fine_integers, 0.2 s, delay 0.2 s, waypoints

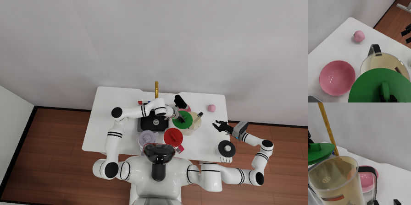R 343 -400 239, 57 60 -56, 66 -74 -12, 28. L 346 -154 308, 16 -48 -86, -85 -51 12, 12. Camera -23 16 1345, 42 2 -91, 5 -100 0
34325,-40026,23856,-23074,-8019,-11601,2834,34643,-15373,30769,23982,-13116,5424,1187

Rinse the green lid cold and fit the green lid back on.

34292,-39969,23778,-23098,-8025,-11586,2960,33148,-17645,30969,23535,-12725,4845,0
